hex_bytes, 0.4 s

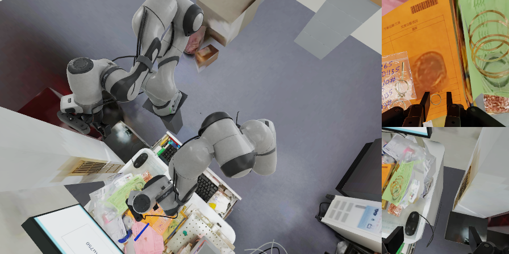R -419 773 167, -27 88 -40, -86 -4 50, 88. L -225 1092 -142, -10 99 -6, -58 -1 82, 27. Camera 1169, 0 97 24, 100 0 0

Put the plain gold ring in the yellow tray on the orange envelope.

8008008008008008000197FE7FD801800800800B42
